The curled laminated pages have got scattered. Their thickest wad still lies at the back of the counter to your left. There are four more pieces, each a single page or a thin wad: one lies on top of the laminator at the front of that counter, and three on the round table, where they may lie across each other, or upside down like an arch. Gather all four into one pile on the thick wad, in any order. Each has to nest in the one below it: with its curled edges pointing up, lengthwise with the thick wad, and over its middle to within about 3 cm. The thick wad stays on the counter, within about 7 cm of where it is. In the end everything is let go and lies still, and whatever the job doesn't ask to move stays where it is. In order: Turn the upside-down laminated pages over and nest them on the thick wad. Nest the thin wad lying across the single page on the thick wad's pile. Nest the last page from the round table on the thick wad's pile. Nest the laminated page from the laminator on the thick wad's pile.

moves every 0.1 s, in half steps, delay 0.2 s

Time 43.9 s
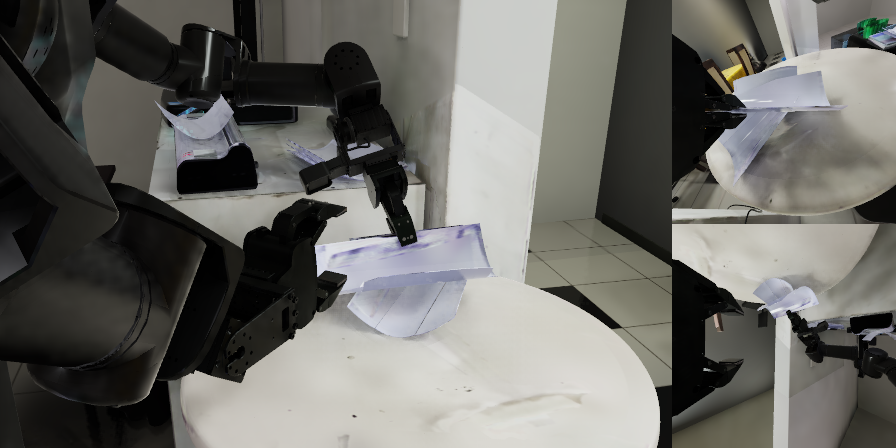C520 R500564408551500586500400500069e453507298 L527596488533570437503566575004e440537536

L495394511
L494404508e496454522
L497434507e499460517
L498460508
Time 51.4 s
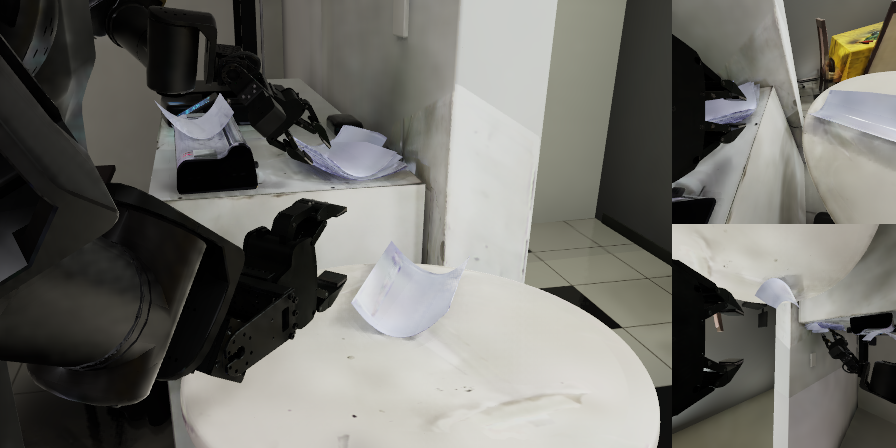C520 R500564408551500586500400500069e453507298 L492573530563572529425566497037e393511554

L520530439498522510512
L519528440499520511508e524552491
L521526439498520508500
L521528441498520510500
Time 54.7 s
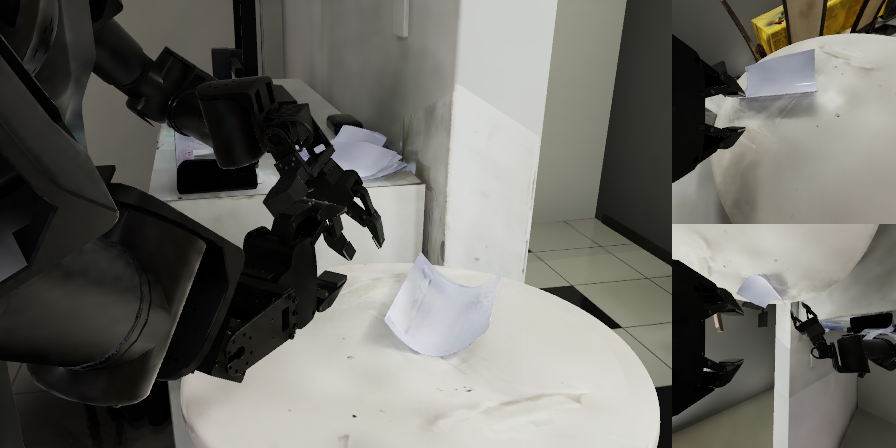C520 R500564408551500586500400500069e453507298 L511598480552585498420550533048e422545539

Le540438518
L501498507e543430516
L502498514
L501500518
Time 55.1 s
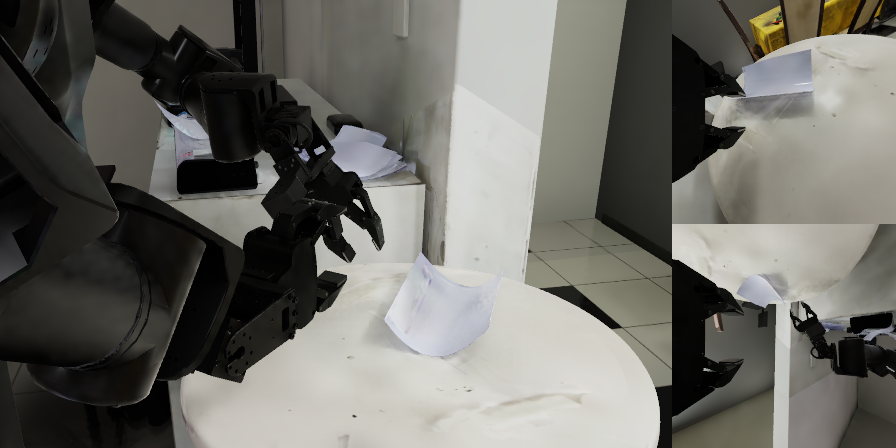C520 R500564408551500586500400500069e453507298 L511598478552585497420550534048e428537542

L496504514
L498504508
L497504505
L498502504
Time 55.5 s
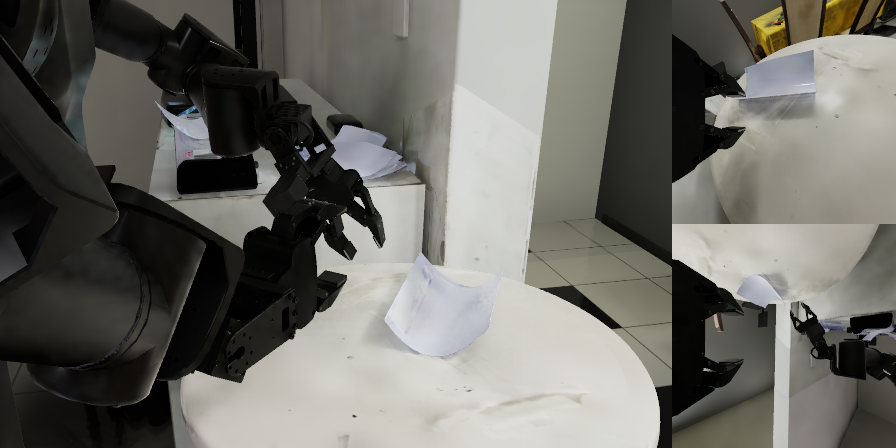C520 R500564408551500586500400500069e453507298 L511597479553585498420550534048e430533543

hold
hold
hold
hold
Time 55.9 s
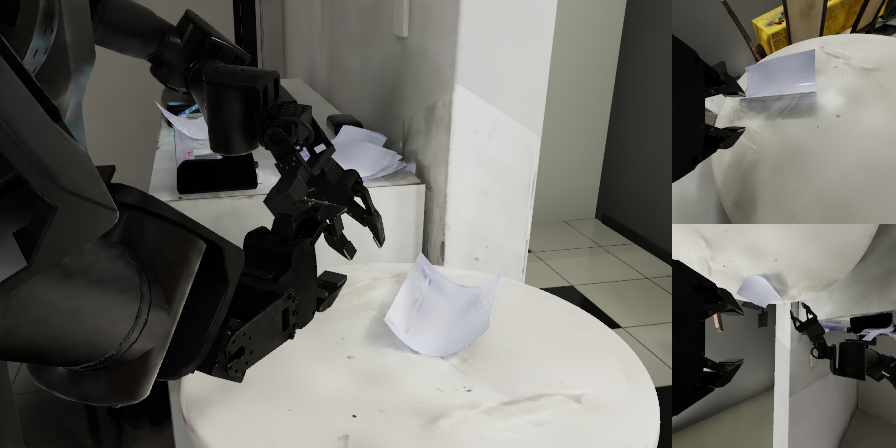C520 R500564408551500586500400500069e453507298 L511597480553585498420550534048e431532543

hold
L507502494498502499495
L515502487498502499495
L530504474497502497500
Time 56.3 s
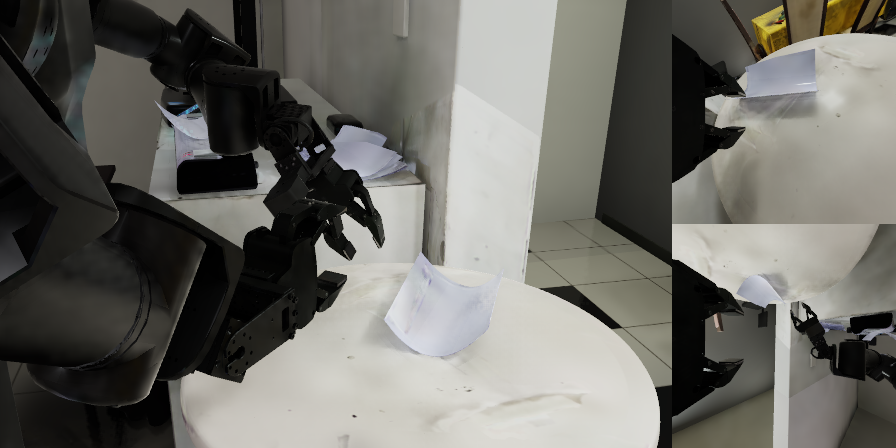C520 R500564408551500586500400500069e453507298 L511598480553585498420550534048e432532543

L541506464495502496500
L548516463494502495500
L551522466494502495500
L546534477
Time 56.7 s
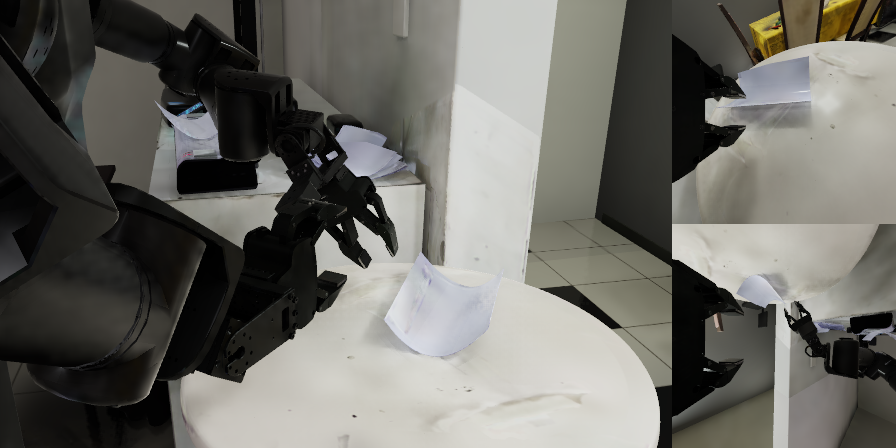C520 R500564408551500586500400500069e453507298 L517599474555584495422553533044e436534539

L542542484
L532540493
L523534497
L514520502498500499460
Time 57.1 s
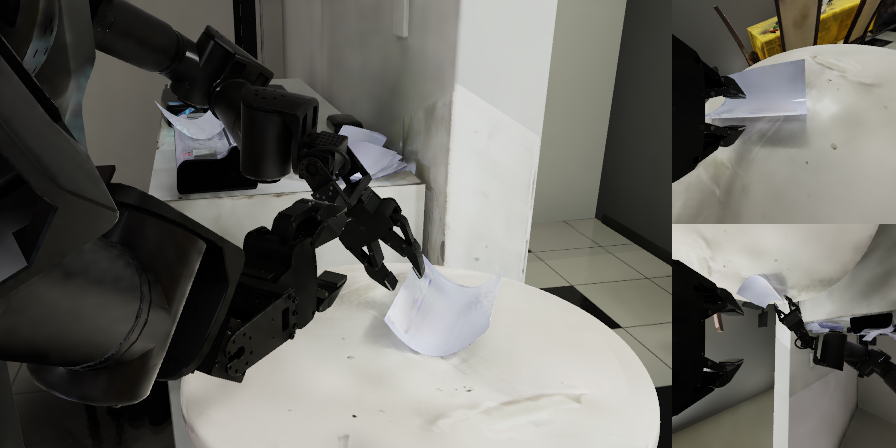C520 R500564408551500586500400500069e453507298 L526606469556582492423555533044e442538533

L506510501498500499460
L504504502500498500469
L502502501500500500489
L499498502
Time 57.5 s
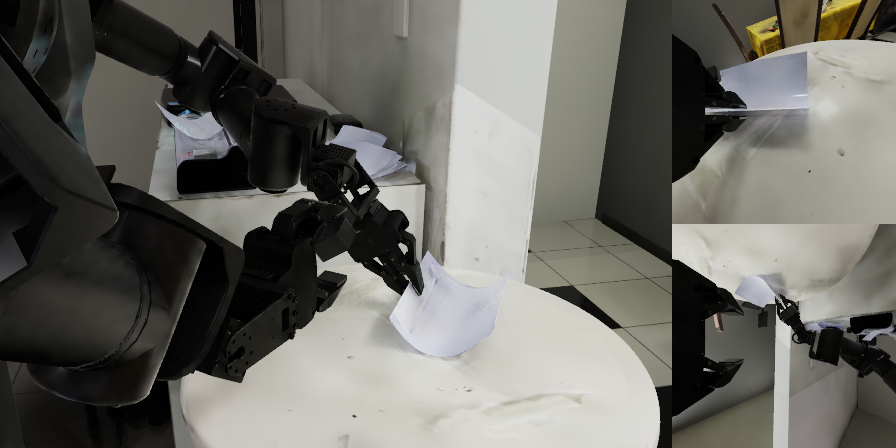C520 R500564408551500586500400500069e453507298 L529609468557582492424556532008e443540532

L498492504
L496464505
L493438506
L496406505
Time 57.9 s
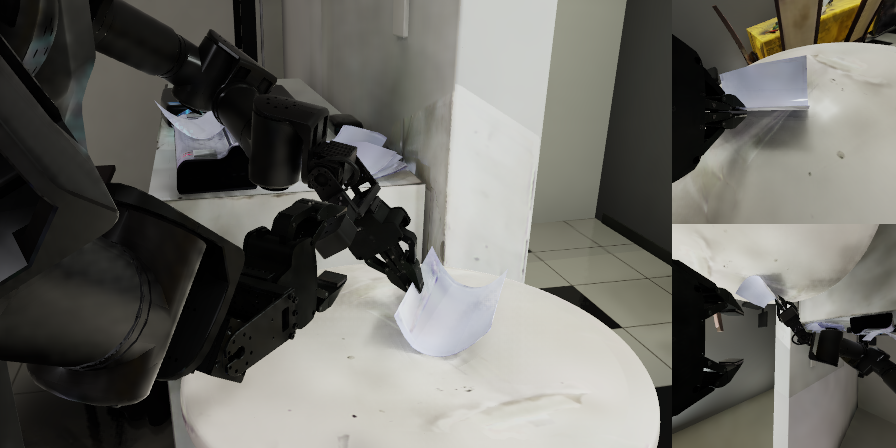C520 R500564408551500586500400500069e453507298 L529607469556582492424555533003e443539532

L495390506
L497392505
L497402505
L498432504
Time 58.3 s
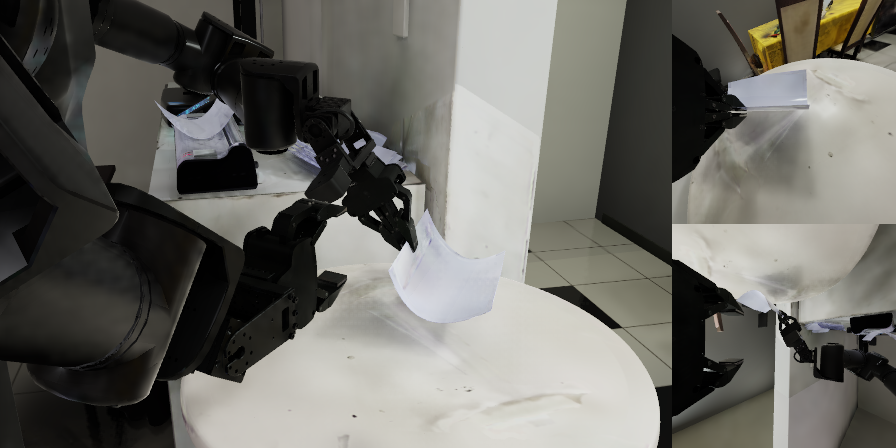C520 R500564408551500586500400500069e453507298 L526590470555583492423555533003e442532536

L501456503
L499482502
L502492501
hold
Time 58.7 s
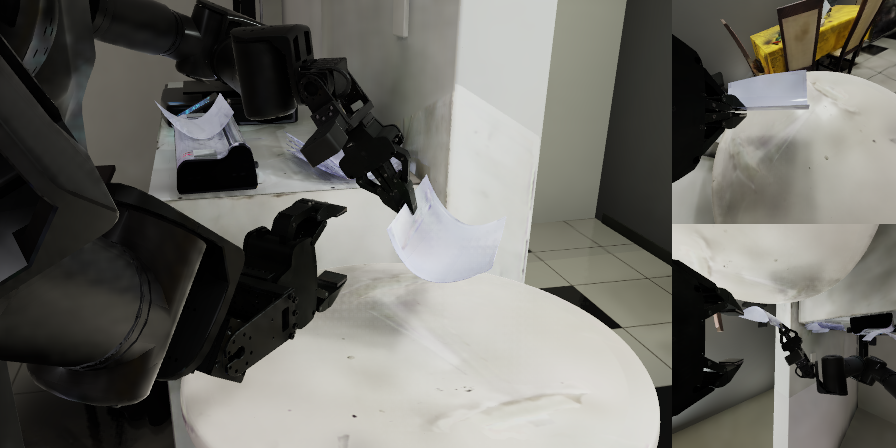C520 R500564408551500586500400500069e453507298 L526578470556582492424555533003e442527539

hold
L495494506500496500498
L487490514501494498498
L475484526500492496498
L464482536500488496498
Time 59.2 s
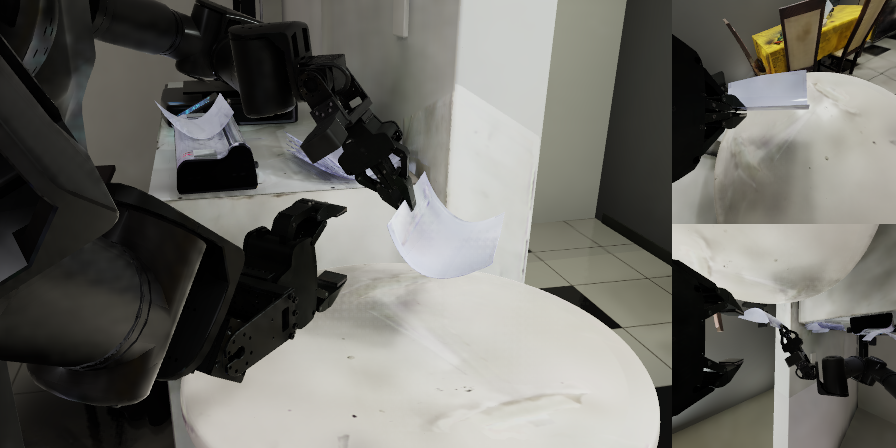C520 R500564408551500586500400500069e453507298 L525577471556582492423555532003e442527539

L458484544500486496498
L452486546499486497498
L452490551501486498498
L456490552502486496498
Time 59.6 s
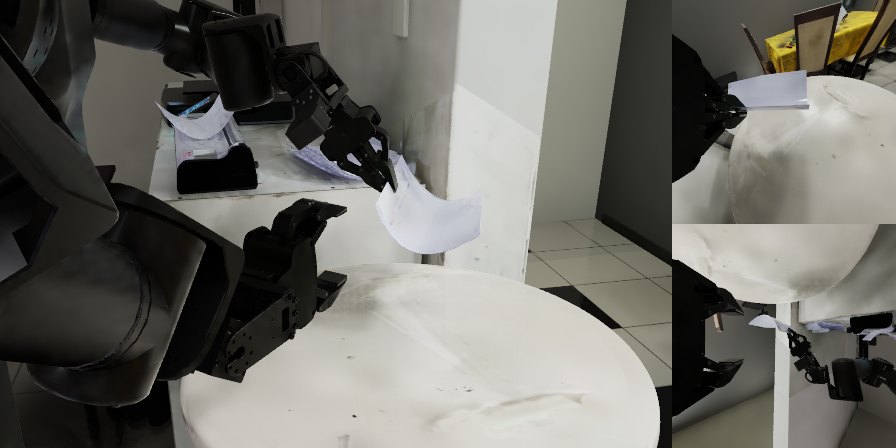C520 R500564408551500586500400500069e453507298 L518572480560580498423559524003e435525544

L457492555500486496498
L457494555500486496498
L461492557500484496498
L462492558500484496498
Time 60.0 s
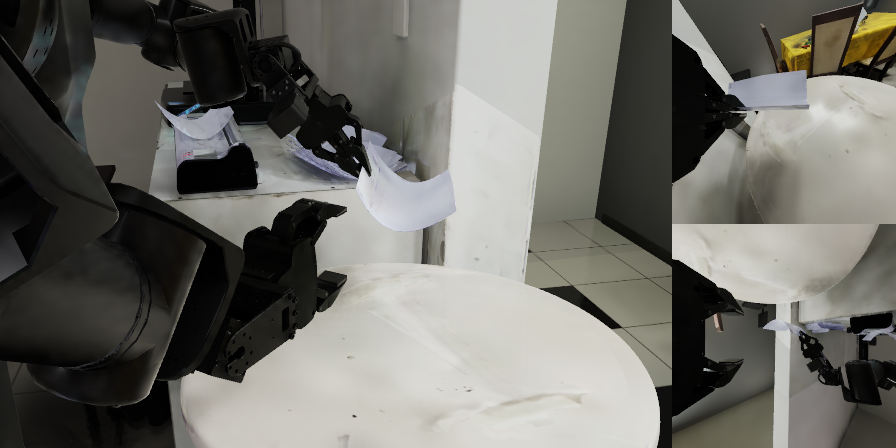C520 R500564408551500586500400500069e453507298 L510569491563578505423561515003e424522549

L466492559500486496498
L468490560500486496498
L470490561500484496498
L471492562500484496498
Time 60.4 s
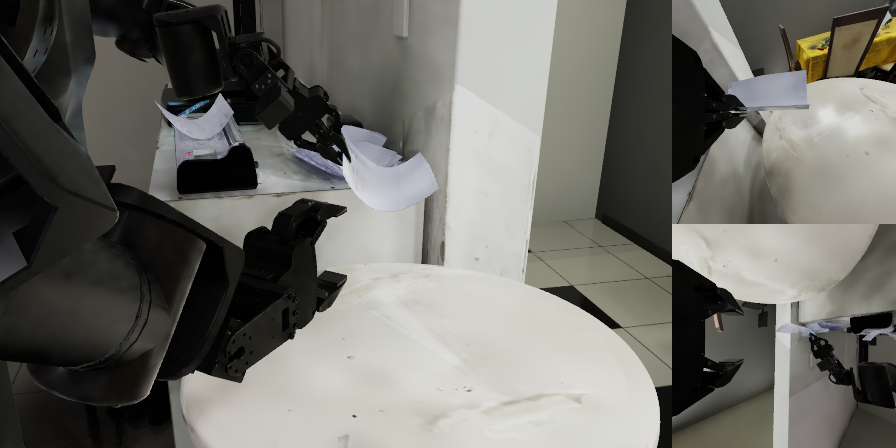C520 R500564408551500586500400500069e453507298 L502568504564576512423564506003e412519552

L472492564501484494498
L474490565501484494498
L476490566500484496498
L478488567501486494498
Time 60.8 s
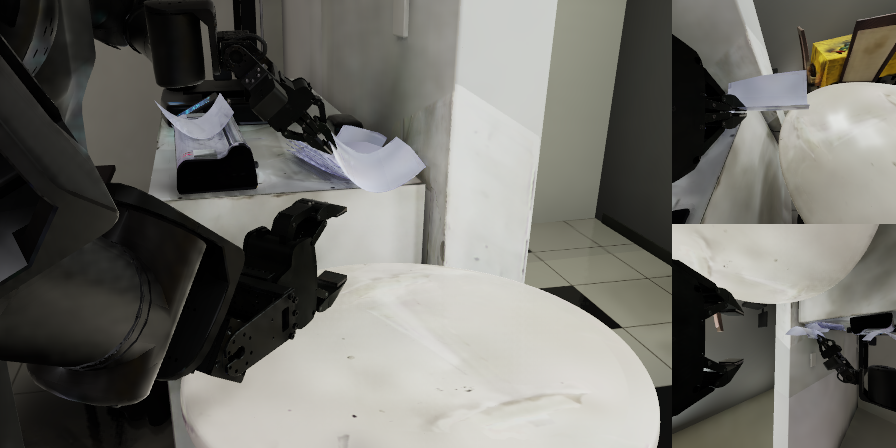C520 R500564408551500586500400500069e453507298 L496566517565573520426567497003e400513554

L481488566501486494498
L482490567501484494498
L485490570501484494498
L484492572503484495498
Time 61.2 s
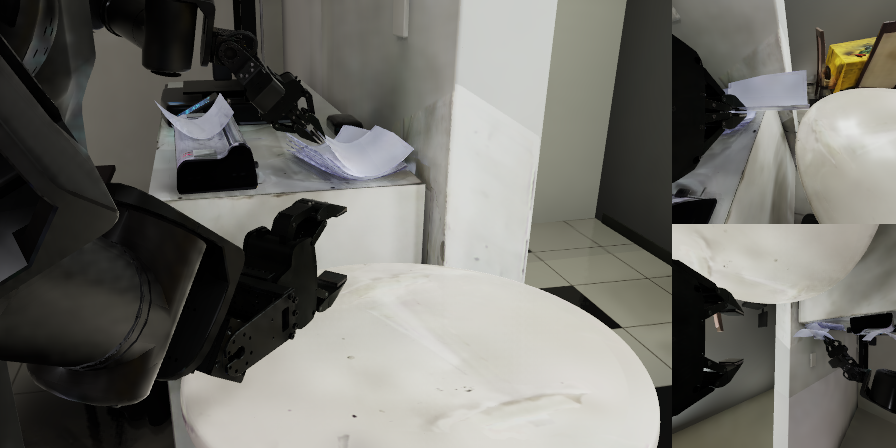C520 R500564408551500586500400500069e453507298 L492565531565571527429570489003e388506553

L486492573503484495498
L488496569500486496498
L489498572500486496498
L488500574500486496498
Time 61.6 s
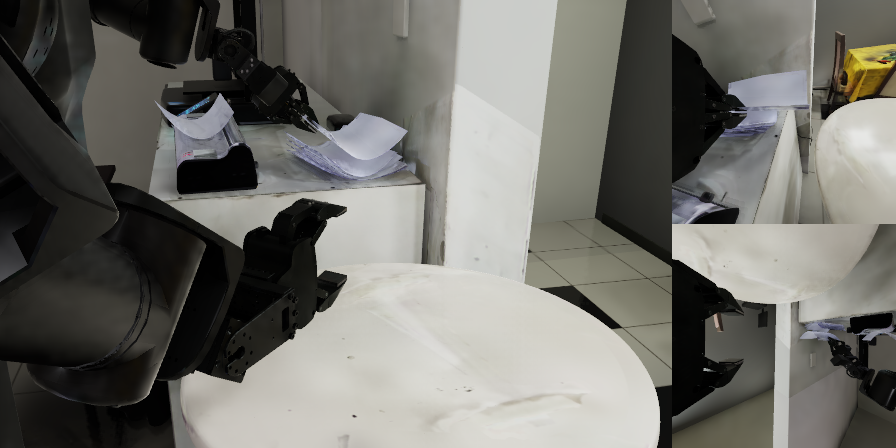C520 R500564408551500586500400500069e453507298 L489563545565568534434572481003e381502552

L491508571502488496498
L495514564501492498498
L495514540
L495518531
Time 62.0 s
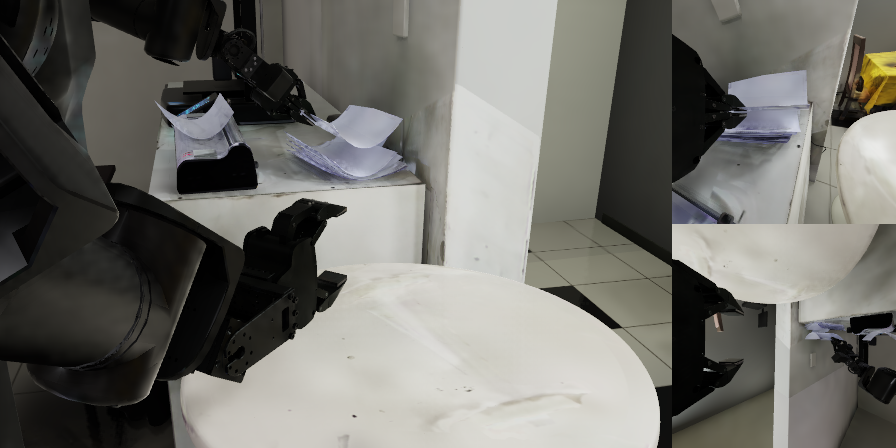C520 R500564408551500586500400500069e453507298 L487563558564566540438574477003e376500550

L498524523
L496528522
L497522516
L497520507
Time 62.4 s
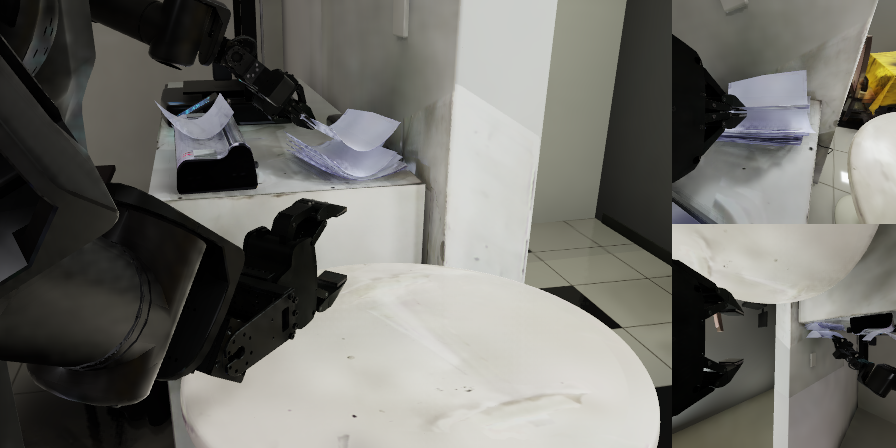C520 R500564408551500586500400500069e453507298 L487567565563566541438575475003e375500550

L497520503
L498520499
L500518500
L499516502
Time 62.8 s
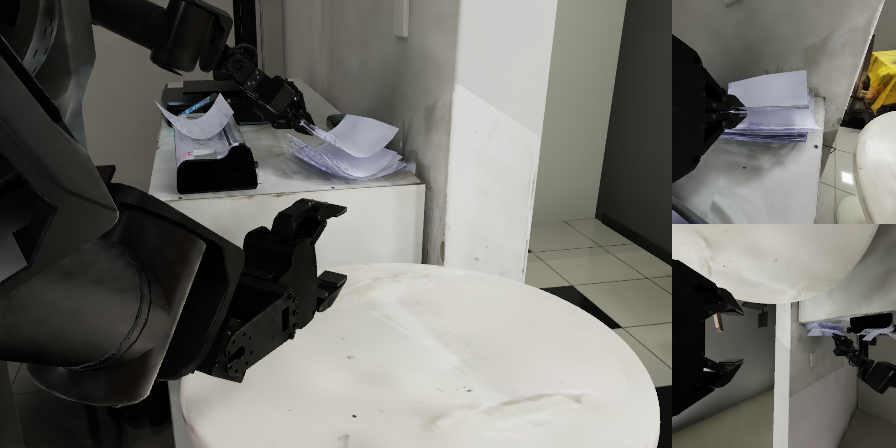C520 R500564408551500586500400500069e453507298 L486570567563566541438575475003e375500550

L497514501
L498512499
L498512499
L497508501
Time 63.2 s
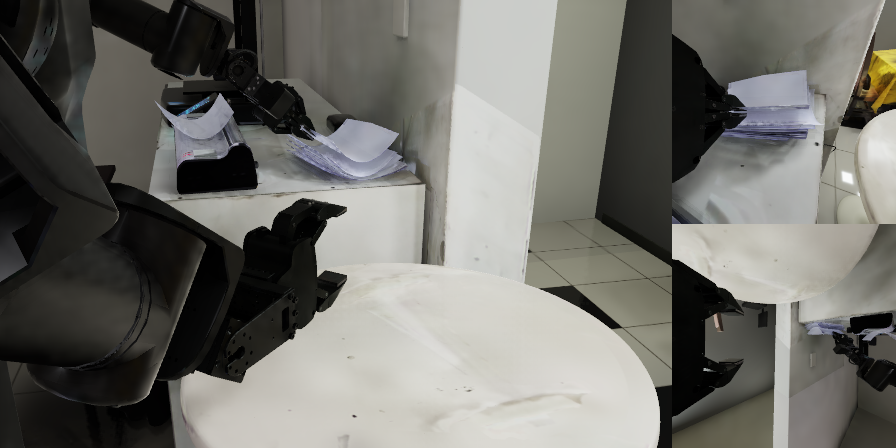C520 R500564408551500586500400500069e453507298 L486572567563566541438575475003e376501550

L498506499
L500504500
L500504500
L498504499
L498504499
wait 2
